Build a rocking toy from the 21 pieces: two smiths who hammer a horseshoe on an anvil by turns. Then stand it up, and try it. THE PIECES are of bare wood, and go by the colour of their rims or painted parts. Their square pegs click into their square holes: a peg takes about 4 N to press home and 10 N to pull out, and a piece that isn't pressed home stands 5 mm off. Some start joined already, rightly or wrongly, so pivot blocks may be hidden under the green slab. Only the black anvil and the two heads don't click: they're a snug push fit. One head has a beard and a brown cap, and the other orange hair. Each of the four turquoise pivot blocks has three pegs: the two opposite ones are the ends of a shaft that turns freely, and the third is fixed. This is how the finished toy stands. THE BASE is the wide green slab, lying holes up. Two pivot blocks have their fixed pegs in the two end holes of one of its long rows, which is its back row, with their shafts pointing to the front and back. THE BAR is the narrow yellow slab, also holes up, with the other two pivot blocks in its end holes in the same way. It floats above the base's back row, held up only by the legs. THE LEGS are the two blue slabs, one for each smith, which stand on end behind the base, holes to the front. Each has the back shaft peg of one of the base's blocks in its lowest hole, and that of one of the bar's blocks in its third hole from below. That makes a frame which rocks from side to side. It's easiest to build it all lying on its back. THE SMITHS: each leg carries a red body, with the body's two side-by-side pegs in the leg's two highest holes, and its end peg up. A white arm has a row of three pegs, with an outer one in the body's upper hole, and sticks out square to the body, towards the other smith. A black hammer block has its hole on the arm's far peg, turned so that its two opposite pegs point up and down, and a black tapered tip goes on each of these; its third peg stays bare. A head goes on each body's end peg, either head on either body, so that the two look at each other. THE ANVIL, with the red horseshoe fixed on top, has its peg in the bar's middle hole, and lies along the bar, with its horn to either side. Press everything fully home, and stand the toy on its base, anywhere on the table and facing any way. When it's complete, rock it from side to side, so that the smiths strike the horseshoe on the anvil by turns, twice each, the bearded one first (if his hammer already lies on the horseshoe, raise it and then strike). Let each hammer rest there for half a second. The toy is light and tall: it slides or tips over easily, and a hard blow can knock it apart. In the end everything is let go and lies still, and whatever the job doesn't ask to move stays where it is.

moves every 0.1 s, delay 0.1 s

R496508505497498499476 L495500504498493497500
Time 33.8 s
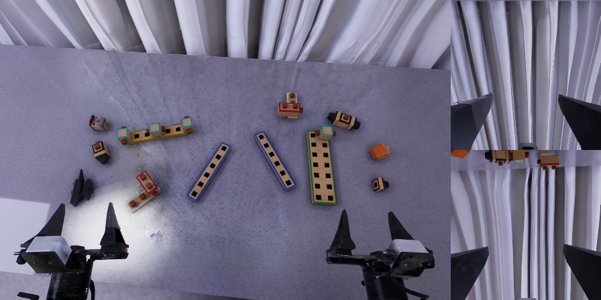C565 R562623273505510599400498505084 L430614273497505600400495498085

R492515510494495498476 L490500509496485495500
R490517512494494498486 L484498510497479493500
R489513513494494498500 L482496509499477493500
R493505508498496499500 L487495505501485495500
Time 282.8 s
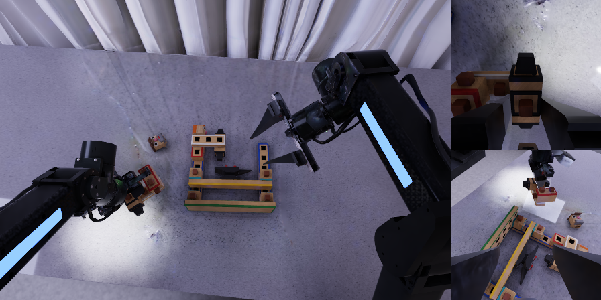C565 R511623302424561479460480589059 L433658292504597523413514453031

L519484517517516497490
L519483518517516497490
L519484519518516497490
L519484519518515497490
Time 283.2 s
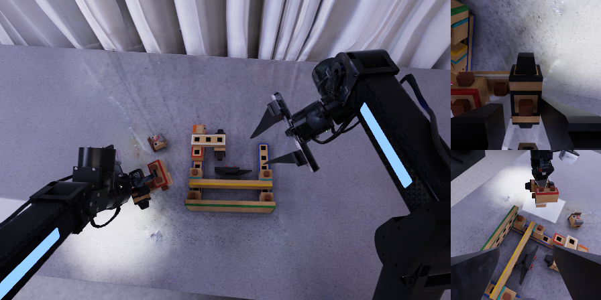C565 R511623302424561479460480589059 L439654297512591539407524473031

L520483519518515497490
L520482520518516496490
L520482519519516496490
L520482519519516496490
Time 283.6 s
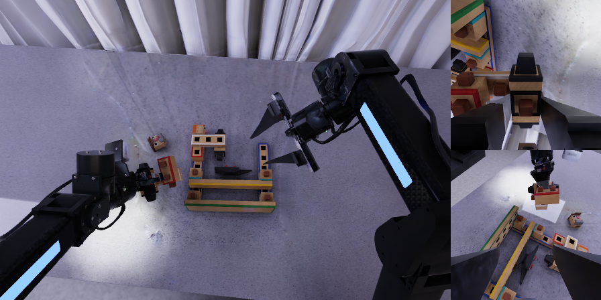C565 R511623302424561479460480589059 L446650301525582551405531495031

L520481519519516497490
L521481519519516497490
L521483517518516497490
L521483517518517496490
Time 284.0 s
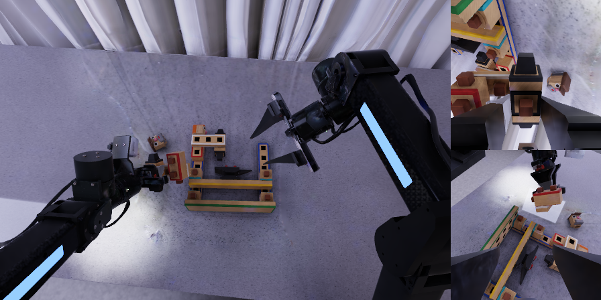C565 R511623302424561479460480589059 L452646306538570560408533519031

L521483517519517496490
L521482516519517496490
L521482516519516496490
L521481515519516496490
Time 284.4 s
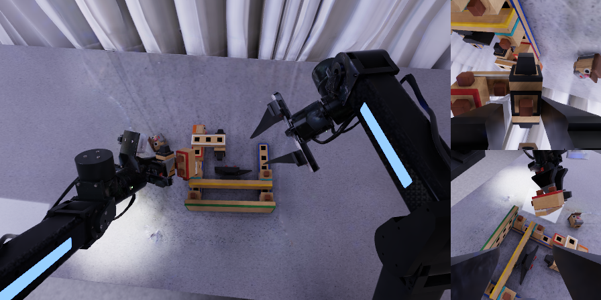C565 R511623302424561479460480589059 L459643311553556564415532542031

L520481515519517497490
L520481514520517497490
L520482514520517496490
L521482513519517496490
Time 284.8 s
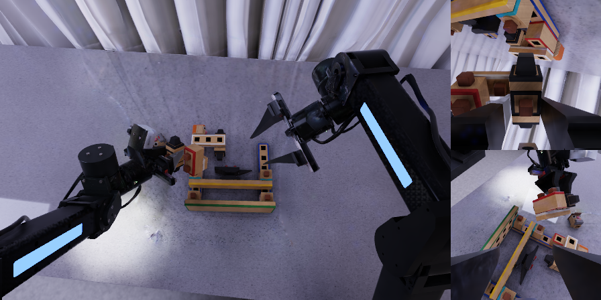C565 R511623302424561479460480589059 L466640316567541562426525563031

L520482512519516497490
L520483511519516497490
L521485510518517497490
L520485510518517497490
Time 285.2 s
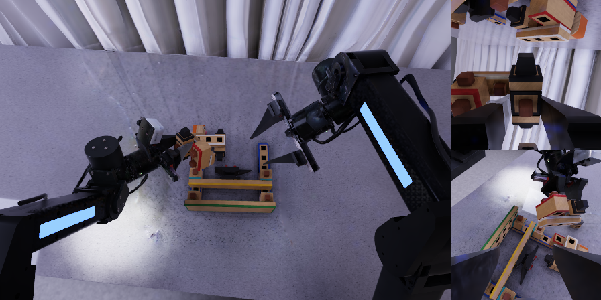C565 R511623302424561479460480589059 L473636320579526555440514579031

R492504505499501507487 L520486509518517497490
R484509509497503515487 L520487508518517497490
R478512513496503520492 L520489507518517497490
R477510514497504520500 L520490506517517497490
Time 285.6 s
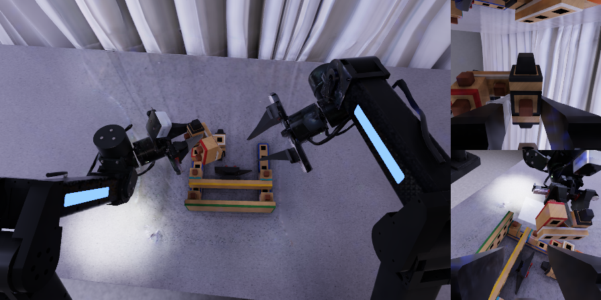C565 R506626304415549480465477591047 L479633325589512543457498590031

R479507512498504519500 L518492505516515497490
R481505511498503517500 L515493504513513497490
R485504509498502514500 L512495503510511498490
R490502505498501509500 L508496500506507499490
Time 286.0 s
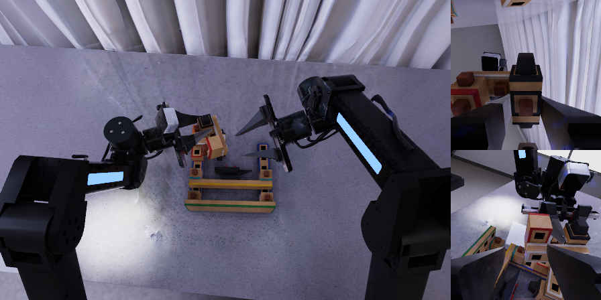C565 R500630308406531483474473593046 L485631327595503530471483594031

R492501504498501508500 L507497500504506499490
R492501504498501508500 L507498501504506499490
R492503504498501507500 L507499501504506499490
R492502504499501507500 L506500500504505499490
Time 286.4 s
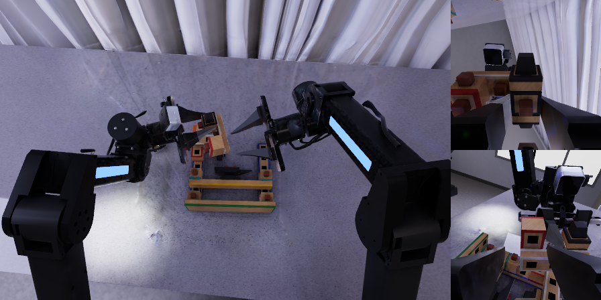C565 R497631310404523483477473593046 L487631328597500523477477595031

R492501504499501507500 L506499501504505499490
R492502504498501508500 L506499501504505499490
R494501503498501506500 L505499500502505499490
R496500501499500504500 L504500499500503499490
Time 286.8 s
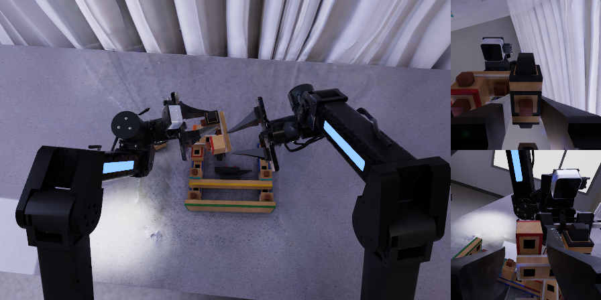C565 R495632311403516485481473594046 L488630329598498518482472594031

R498498500 L502501498
R498498500 L502501499
R498498500 L502501499
R498498499 L502501499
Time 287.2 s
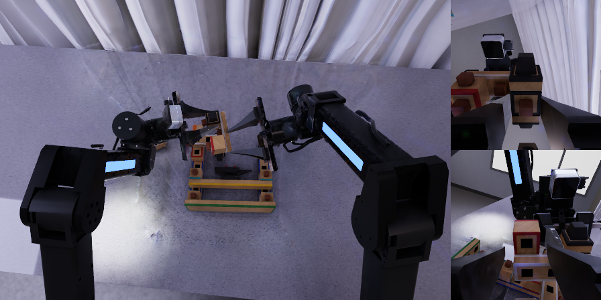C565 R495632312402515485481473594046 L489630329598497517483472594031

R499498499
hold
hold
hold
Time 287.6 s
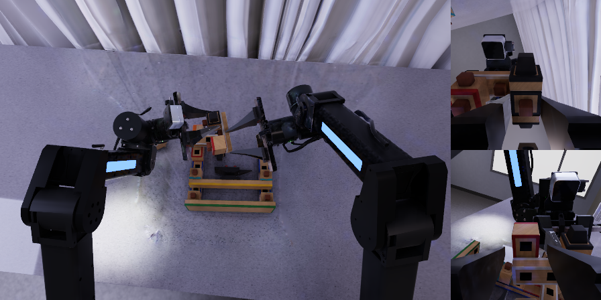C565 R494631311402514484481472594046 L489630329599497517483473595031

hold
R494501499499501501500
R489502498
R485499500
R486496501
R489497501
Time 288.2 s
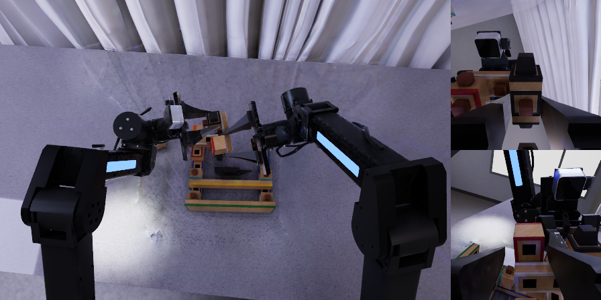C565 R490633310402513484481474595046 L489630329599497517483473595031

R491498501
R493498501
R493498501
R493499501
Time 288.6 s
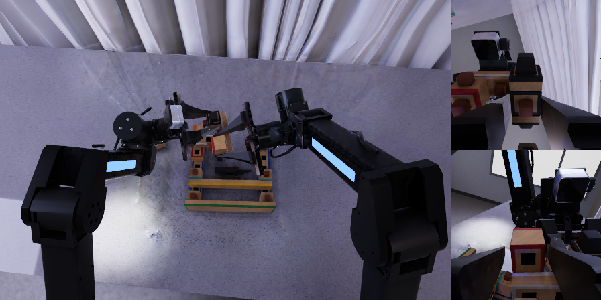C565 R487633310402512484481474595046 L489630329599497517483473595031

R494499501
R496499502
R498498502501501499472
R498498502501501499472
